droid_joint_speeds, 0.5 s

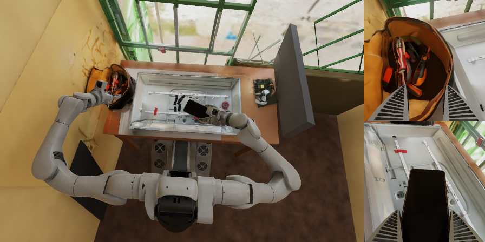R joints -84 -64 1 -147 27 -65 43, 443 -122 174, 42 49 -76, 89 -38 25, 85. L joints 103 88 -23 -103 -85 60 -2, 541 451 168, 55 -10 -83, -24 -97 -5, 66. Camera 17 -11 1236, 33 2 -95, 6 -100 0

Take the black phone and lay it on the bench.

[-0.99, 0.40, 1.09, 0.14, -0.17, 0.10, 0.18, 0.37, -1.38, -0.52, 1.18, 0.41, 0.03, 0.23, 0.46, 0.54]
